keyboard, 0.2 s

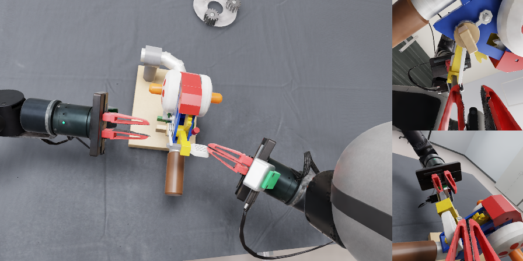R 146 466 137, -88 13 46, 36 -43 82, 0. L 22 502 176, 99 -13 -9, 1 -51 86, 17. Camera 700, 22 92 33, 97 -24 0

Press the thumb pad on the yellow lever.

R> a1 f1 w1
